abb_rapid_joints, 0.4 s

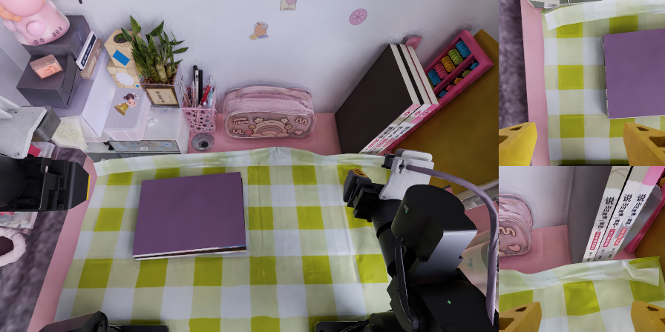R joints 4 34 12 -3 14 5, 267 -250 136, 90 -17 -41, -19 -98 1, 60. L joints 13 63 70 -78 5 13, 213 267 218, 33 0 -94, -1 -100 0, 59. Camera 54 -7 562, 49 -2 -87, -2 -100 1
T_ROB_R: MoveAbsJ [4.2,34.2,11.9,-2.6,14.1,5.4], vmax, fine, tool0;
T_ROB_R: g_MoveTo 59.8;
T_ROB_L: MoveAbsJ [12.7,63.3,69.6,-77.8,4.5,12.8], vmax, fine, tool0;
T_ROB_L: g_MoveTo 58.9;

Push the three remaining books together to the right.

T_ROB_R: MoveAbsJ [4.5,34.2,12.1,-2.8,14.8,5.6], vmax, fine, tool0;
T_ROB_R: g_MoveTo 60.1;
T_ROB_L: g_MoveTo 59.4;
